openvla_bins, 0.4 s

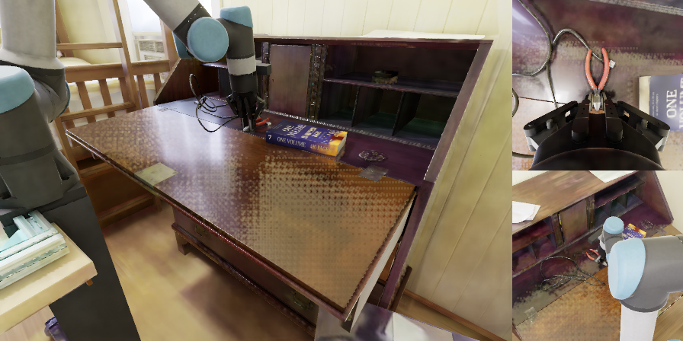R -23 -144 795, 9 80 59, 84 26 -47, 17. Camera 271, 0 -88 -47

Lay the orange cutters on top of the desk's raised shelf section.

128 95 110 128 128 128 0
